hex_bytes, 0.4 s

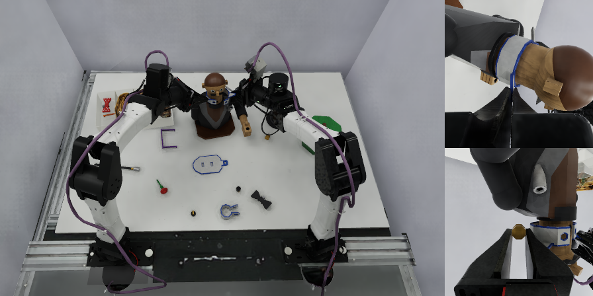R 66 767 675, -71 21 67, -68 -2 -73, 17. L -43 756 631, 65 47 59, 37 -88 30, 3. Camera 962, 2 87 50, 100 -3 0

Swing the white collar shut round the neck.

8038847DE95B7FF849FFF7CF7F97FE809906762FFF
